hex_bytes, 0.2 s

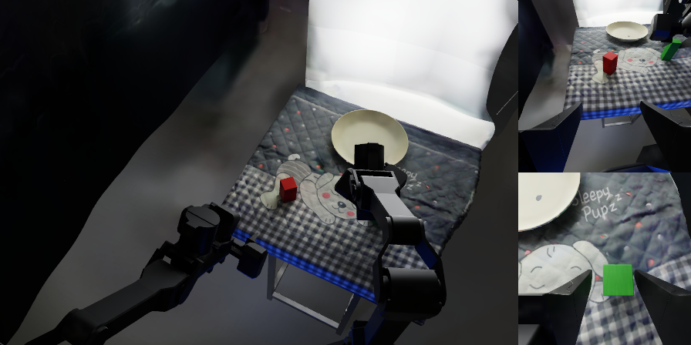R 275 900 526, 38 85 36, 71 -1 -71, 50. L -41 841 443, 46 55 70, 84 -1 -55, 71. Camera 959, 0 82 57, 100 0 0

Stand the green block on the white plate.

7F980381A7FE802810D5480080080080080080029B
